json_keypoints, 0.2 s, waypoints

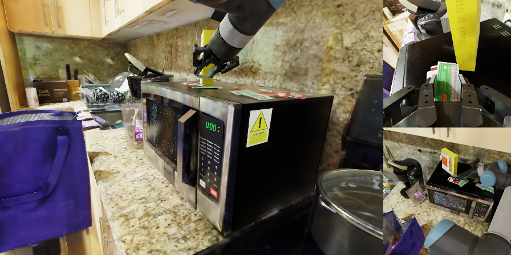R 806 -39 333, 30 77 -56, 86 -47 -19, 31. Camera 323 -449 349, 70 66 -28, 69 -72 3
{"arm": {"points": [770.2, -132.0, 400.8, 784.1, -27.2, 338.4, 828.1, -51.5, 328.5]}}

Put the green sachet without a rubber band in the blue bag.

{"arm": {"points": [767.9, -133.2, 416.4, 795.6, -36.1, 350.6, 812.8, -45.7, 346.9]}}
